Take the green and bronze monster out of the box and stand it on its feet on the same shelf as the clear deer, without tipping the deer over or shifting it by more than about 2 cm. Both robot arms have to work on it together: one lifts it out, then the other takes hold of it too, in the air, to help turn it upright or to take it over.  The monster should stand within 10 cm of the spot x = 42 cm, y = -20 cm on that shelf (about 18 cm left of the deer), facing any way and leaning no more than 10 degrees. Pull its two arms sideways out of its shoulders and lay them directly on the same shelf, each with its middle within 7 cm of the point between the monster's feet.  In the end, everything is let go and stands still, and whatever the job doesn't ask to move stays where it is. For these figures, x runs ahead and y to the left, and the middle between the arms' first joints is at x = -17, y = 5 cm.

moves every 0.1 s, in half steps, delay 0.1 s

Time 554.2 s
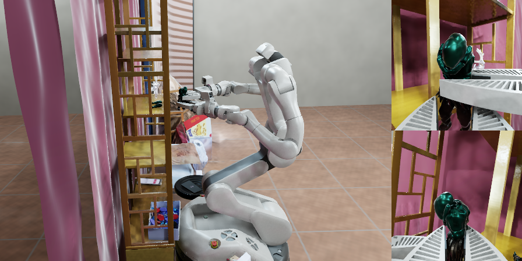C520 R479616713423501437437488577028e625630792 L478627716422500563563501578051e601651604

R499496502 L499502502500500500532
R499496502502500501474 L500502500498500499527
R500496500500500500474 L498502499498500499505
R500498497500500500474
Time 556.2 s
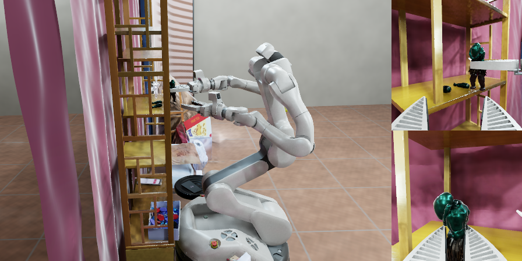C520 R460614748407506463463500593026e620634792 L487627709422500563563501578081e613645597

R437500481
R438496476
R458492486e446518502
R467498490e460516497
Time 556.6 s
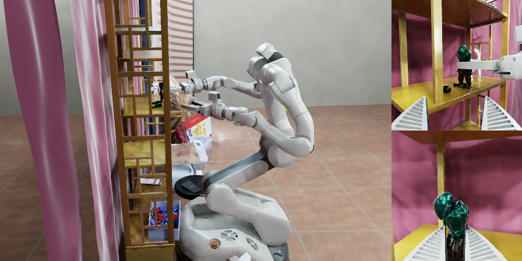C520 R449614745407507465465501594026e606638795 L487627709422500563563501578081e613645597

R469506492
R469506494
R474504495
R480502497
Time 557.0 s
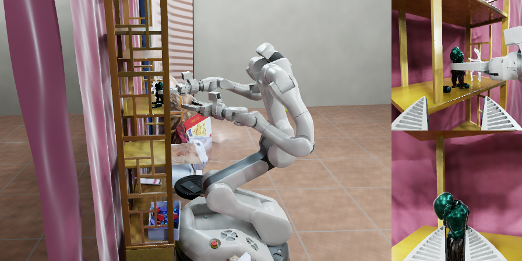C520 R443616743407507464464501593026e600640795 L487627709422500563563501578081e613645597

R484500498502502501490
R486500499
R488502499
R488502499
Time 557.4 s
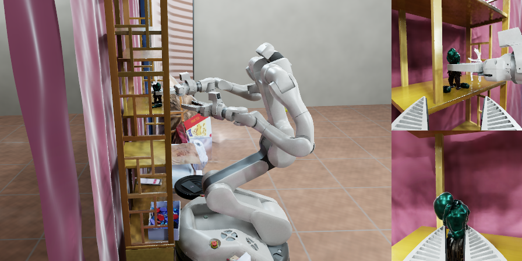C520 R440617742407507465465500594026e597641795 L487627709422500563563501578081e613645597

R488500499
R488500499
R492498501
R496498502
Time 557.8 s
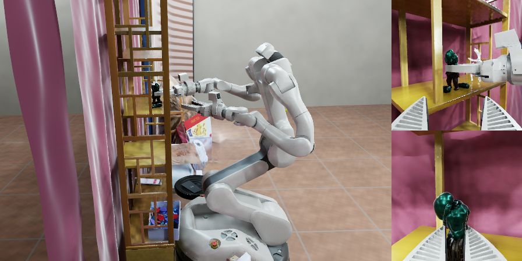C520 R438617741407507465465500594026e595641795 L487627709422500563563501578081e613645597

hold
hold
R498498503
R498498503
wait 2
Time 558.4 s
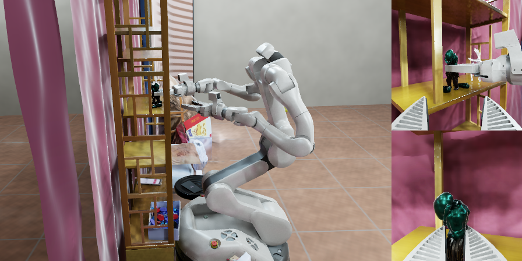C520 R438617741407507465465500594026e594641795 L487627709422500563563501578081e613645597

hold
R500498500499502502532
R500498500499502502532
R501498498498500499528
R500500500498500499507
hold
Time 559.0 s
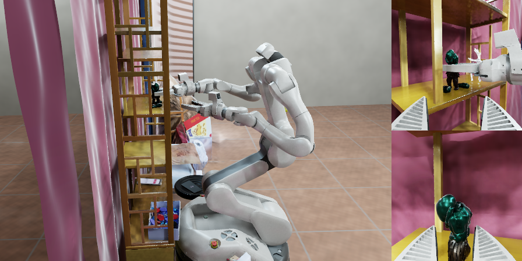C520 R438617741406506466466500594056e595641795 L487627709422500563563501578081e613645597

R500504500
R500504500
hold
R529500512500500500507
R557498520500500500507
R572502521502498494518
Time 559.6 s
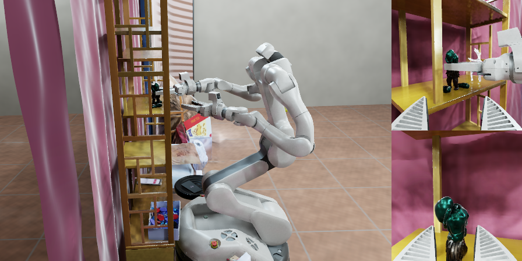C520 R441616743406505466466500594061e598641795 L487627709422500563563501578081e613645597

R573502522503498490516
R571508515504498488509
R548512509502500491500
R559486514504500485517
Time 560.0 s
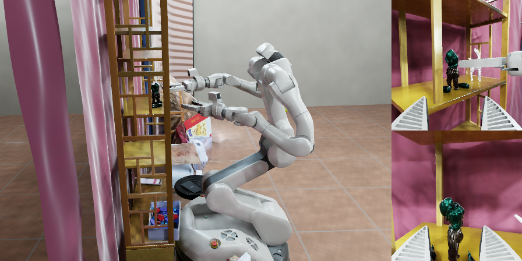C520 R453613748406509466466500594077e610636796 L487627709422500563563501578081e613645597

R581454525507498478517
R557480510508498483510
R520512497505500494500
R502510497
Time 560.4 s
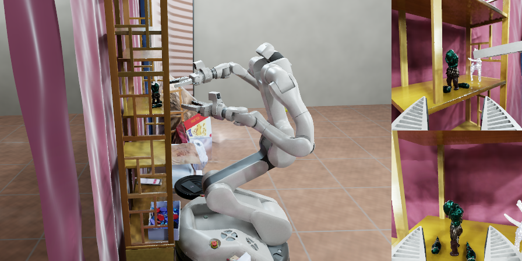C520 R464607752408519466466500594093e613631799 L487627709422500563563501578081e613645597

R500506500
hold
hold
hold
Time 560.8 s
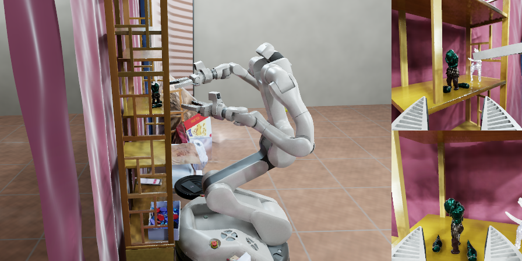C520 R464608751408520467466500594093e614631799 L487627709422500563563501578081e613645597

hold
hold
hold
hold
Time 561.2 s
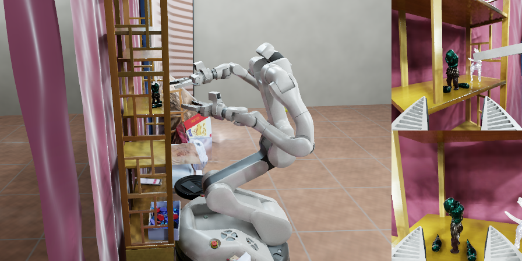C520 R464608751408520467466500594093e614631799 L487627709422500563563501578081e613645597

hold
hold
hold
hold
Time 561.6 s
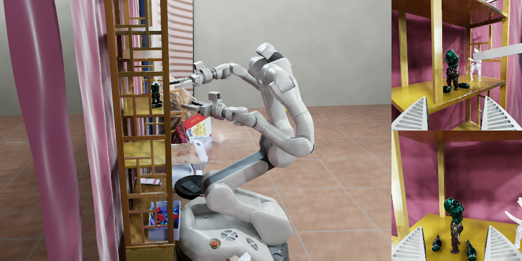C520 R464608751408520467466500594093e614631799 L487627709422500563563501578081e613645597

hold
hold
hold
hold
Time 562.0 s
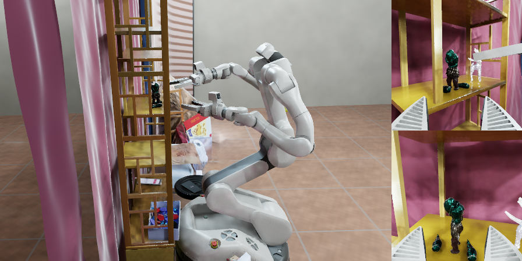C520 R464608751408520467466500594093e614631799 L487627709422500563563501578081e613645597

done
